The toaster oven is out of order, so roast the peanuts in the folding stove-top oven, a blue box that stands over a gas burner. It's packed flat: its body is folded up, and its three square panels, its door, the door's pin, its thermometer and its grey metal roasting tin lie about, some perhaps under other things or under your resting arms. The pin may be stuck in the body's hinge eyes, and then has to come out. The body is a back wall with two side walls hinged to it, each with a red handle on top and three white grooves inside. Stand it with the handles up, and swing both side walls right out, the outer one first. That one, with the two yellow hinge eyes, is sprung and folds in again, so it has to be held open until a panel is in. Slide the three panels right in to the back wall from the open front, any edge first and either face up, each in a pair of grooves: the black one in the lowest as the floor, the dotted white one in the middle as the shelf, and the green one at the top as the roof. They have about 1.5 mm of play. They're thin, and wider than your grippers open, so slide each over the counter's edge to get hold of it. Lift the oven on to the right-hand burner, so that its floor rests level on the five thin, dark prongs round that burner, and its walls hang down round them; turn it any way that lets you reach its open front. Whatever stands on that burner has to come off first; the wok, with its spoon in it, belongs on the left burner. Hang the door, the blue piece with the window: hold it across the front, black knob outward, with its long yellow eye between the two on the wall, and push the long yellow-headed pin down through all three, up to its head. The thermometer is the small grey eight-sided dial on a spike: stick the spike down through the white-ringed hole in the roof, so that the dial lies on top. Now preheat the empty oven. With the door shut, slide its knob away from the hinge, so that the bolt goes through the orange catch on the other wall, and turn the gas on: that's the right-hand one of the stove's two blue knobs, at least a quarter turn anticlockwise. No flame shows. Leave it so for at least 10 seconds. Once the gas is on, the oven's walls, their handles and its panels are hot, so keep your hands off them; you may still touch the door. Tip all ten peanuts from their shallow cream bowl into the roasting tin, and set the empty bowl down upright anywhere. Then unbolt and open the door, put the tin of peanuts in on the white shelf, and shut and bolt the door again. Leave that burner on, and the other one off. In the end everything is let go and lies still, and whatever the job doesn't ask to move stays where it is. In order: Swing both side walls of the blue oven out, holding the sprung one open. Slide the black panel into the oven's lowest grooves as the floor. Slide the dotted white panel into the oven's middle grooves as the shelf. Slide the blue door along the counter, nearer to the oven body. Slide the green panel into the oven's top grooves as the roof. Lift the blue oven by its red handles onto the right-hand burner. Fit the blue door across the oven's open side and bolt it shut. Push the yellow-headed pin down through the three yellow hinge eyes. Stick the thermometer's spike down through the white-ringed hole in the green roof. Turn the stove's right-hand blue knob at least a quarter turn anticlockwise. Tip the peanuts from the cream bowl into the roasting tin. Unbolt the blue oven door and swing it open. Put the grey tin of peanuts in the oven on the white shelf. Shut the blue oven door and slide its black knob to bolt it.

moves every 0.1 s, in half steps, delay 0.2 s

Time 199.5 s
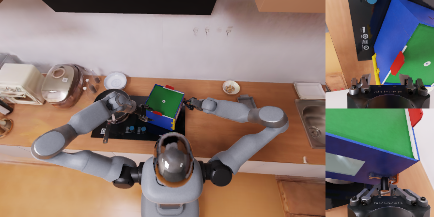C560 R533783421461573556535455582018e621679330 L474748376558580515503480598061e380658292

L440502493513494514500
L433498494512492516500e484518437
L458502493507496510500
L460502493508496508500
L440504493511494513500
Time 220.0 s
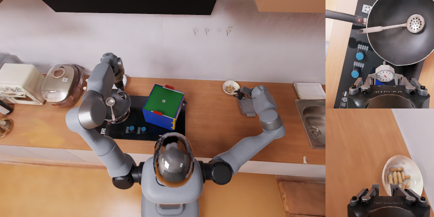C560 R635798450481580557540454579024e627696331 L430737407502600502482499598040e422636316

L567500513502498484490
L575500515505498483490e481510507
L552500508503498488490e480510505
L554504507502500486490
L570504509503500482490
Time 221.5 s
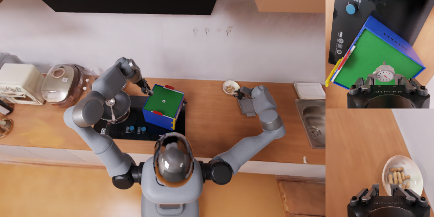C560 R635798450481580557540454579024e627696331 L474738413538592511476498597040e416641320

L549508497502500486490
L556508501503498482490
L554512494500500484490
L535508495501500490490
L526510497
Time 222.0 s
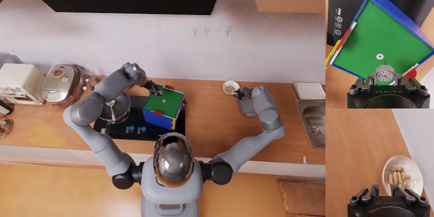C560 R635798450481580557540454579024e627696331 L489741413552585513475500597040e413644324

L521516498499502496490
L516514496
L508512500
L508512500
L507514498
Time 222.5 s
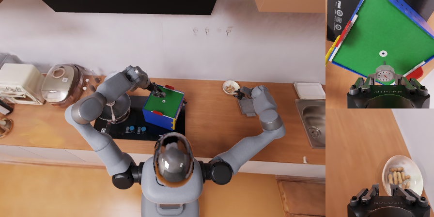C560 R635798450481580557540454579024e627696331 L492744413554583513475501597040e412646326

L507510498
L504510499
L504510499
L504512499
L504506501
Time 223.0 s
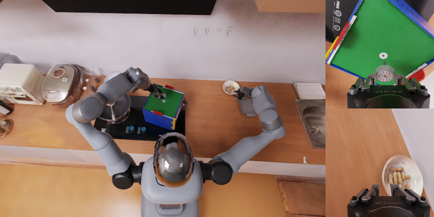C560 R635798450481580556540454579024e627696331 L493748413554583513475501597040e412647327

hold
hold
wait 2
L502502501
L502506501501498498490
L502510499
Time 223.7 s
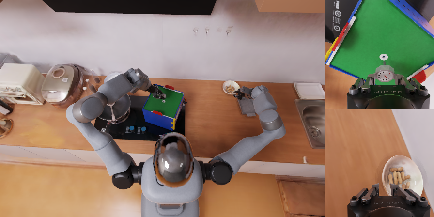C560 R635798450481580556540454579024e627696331 L493749413554583513475501597040e412647328

L503512497
L503512497
L502512499502500499490
L502514499
L499514496
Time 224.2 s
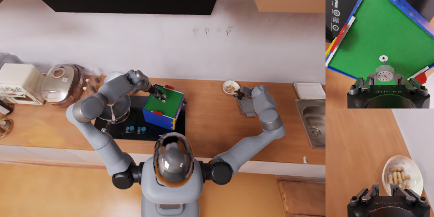C560 R635798450481580556540454579024e627696331 L494751413554583514474500597040e412648329

L499514498
L498514499
L498522499
L498524499
L496526499
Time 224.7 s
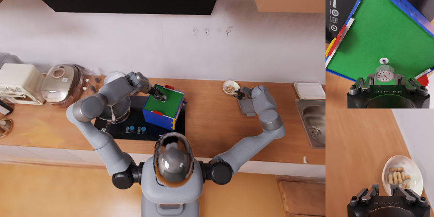C560 R635798450481580556540454579024e627696331 L494754413555582515474500597040e411649329

L497516497
L498510499
L498514499
L498516499
L498516499
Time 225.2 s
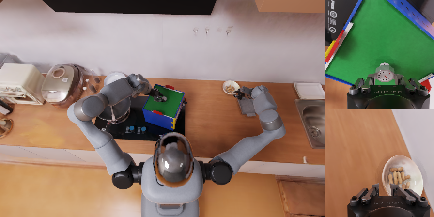C560 R635798450481580556540454579024e627696331 L494758413555582515474500597040e411650331

L498514499
L499512498
L499508498
L498504499
hold
